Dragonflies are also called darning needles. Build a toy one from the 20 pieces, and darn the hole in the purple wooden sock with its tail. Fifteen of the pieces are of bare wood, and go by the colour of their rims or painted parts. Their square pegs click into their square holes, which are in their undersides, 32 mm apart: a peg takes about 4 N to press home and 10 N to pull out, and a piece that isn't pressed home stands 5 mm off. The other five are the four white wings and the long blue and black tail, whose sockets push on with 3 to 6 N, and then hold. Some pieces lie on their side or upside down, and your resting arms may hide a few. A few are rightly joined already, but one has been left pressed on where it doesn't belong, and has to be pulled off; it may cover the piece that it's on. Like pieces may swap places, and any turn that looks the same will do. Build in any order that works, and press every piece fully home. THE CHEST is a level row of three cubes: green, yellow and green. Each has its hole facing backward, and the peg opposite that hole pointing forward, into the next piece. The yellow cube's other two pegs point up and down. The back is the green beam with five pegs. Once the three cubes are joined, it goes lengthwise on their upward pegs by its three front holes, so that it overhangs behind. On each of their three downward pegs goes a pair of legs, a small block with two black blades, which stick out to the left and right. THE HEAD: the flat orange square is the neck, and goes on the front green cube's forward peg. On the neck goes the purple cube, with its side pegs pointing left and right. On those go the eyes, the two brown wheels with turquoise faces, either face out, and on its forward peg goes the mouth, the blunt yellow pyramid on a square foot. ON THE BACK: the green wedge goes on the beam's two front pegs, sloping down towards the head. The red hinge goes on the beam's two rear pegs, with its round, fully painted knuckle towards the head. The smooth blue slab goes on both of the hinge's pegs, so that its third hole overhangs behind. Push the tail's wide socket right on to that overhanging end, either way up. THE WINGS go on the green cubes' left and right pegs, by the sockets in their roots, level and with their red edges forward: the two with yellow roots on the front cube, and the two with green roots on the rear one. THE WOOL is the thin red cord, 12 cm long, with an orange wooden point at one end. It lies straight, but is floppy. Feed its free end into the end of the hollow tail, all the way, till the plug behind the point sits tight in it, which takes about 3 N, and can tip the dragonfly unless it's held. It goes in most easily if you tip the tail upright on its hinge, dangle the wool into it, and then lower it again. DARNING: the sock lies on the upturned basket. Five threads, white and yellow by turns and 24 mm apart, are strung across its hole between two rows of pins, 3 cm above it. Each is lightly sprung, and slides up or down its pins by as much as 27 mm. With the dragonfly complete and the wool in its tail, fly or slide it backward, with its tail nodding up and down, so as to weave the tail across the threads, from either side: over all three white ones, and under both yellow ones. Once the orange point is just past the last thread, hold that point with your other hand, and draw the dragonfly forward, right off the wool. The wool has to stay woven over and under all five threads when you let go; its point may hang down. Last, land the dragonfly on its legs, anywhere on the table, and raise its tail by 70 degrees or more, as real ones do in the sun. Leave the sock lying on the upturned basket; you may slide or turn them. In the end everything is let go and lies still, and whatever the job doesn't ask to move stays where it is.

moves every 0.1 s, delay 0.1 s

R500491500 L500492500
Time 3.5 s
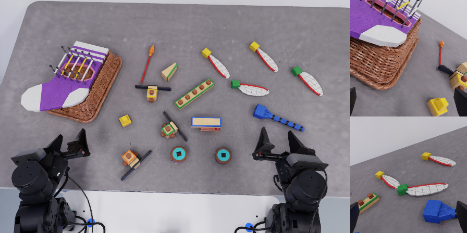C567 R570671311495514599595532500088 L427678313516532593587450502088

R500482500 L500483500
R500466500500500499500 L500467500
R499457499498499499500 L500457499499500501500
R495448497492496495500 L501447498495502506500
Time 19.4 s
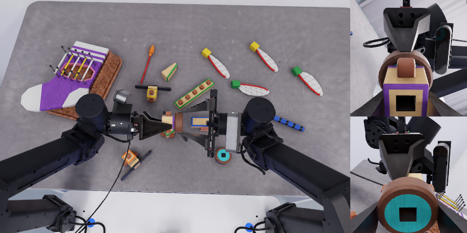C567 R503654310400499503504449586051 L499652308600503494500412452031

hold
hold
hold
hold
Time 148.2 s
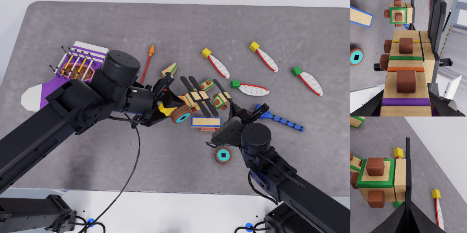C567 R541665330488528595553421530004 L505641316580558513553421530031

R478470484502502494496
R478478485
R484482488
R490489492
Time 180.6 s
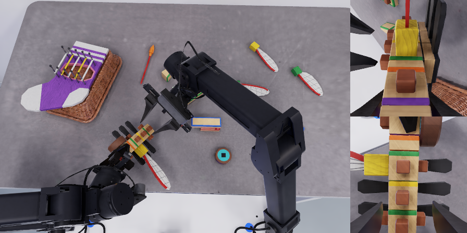C567 R483672313432557455430467563045 L467670298520548585442576471031

R495510494499503499500
R492510492499503499500
R492508494
R493506496
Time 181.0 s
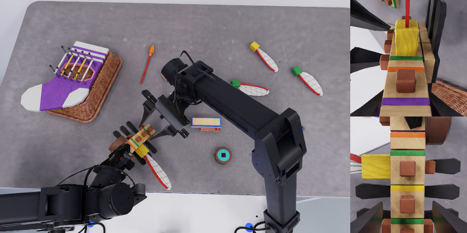C567 R480676311431557455431469565045 L468670298520548585442576471031

R493506496
R492506495
R493505496
R494504497
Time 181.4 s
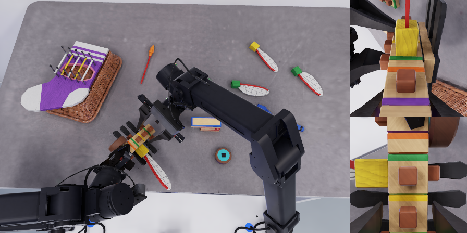C567 R477679308431557455431469566045 L468670298520548585442576471031

R497503499
R497503498
R496504498
R495505497
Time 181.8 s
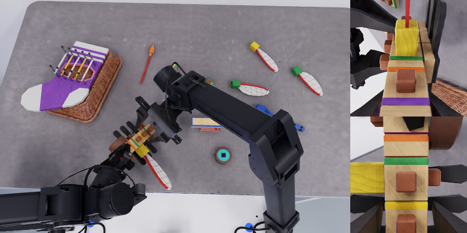C567 R475680308431557456431468565045 L468670298520548585442576471031

R497504498
R499503499
R500502500
R501502500500501500470
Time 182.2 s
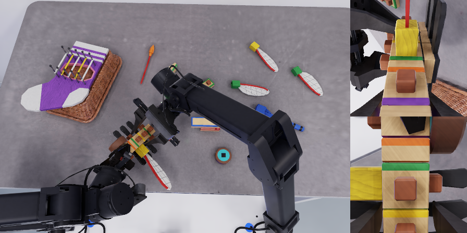C567 R475680307431557456432468566039 L468670298520548585442576471031

R501502500500501500470
R500500500500501499483
R500499501501500500485
R500499501501500500485
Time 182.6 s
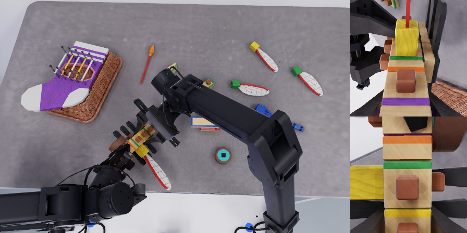C567 R475681307431557456432469566031 L468670298520548585442576471031

R500499501500500500485
hold
hold
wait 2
L500501500500500500515
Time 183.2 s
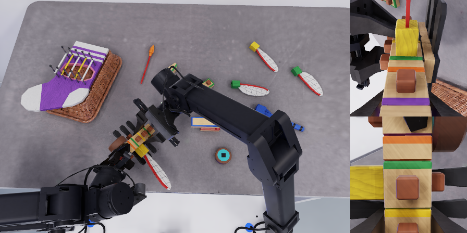C567 R475681307431557456432469566031 L468669298520548585442576471031

L500500500500500500515
L500501499500500500511
R500498499 L499503499
R500498499 L499504498
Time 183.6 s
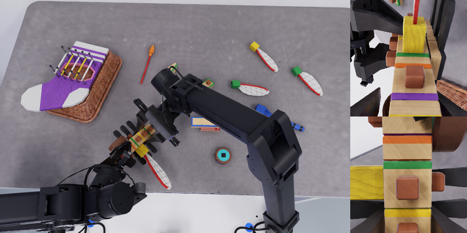C567 R475681307431558456432469566031 L468668299520547586444578471044

R500498499 L499505498
R500498499 L499505498
R500498499 L497501492
R500498499 L496497485
R500498499 L493494479498500503500
L491492476
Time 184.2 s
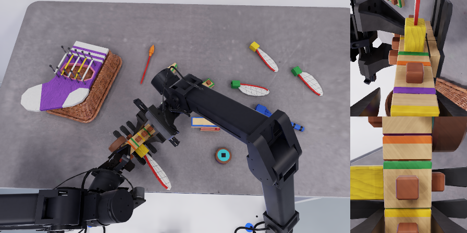C567 R475681307431557455432469566031 L468666294521547586444577471044

L489491475
L487490476
L487492480
L487493483
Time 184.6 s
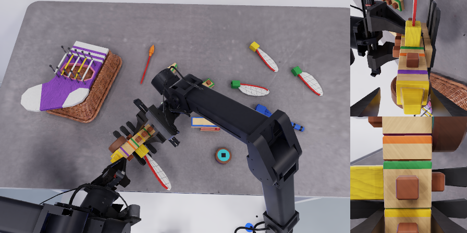C567 R475681307431557455432469566031 L466661284521548585443577471044

R509498503502502498490 L490497491
R518498504503503498490 L491500498
R533496506505505496490 L493502500500499503534
R543496507507506495490 L495503500500500503534
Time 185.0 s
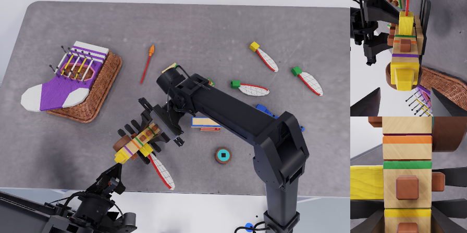C567 R481680308431560460434469568031 L465659282521547586445578470058

R555494509508508493490 L501505502497498503521
R562494510509509492490 L507506504493496502500
R565494510509509491490 L518510506487494500500
R565494509509508491490 L526513507482492498500
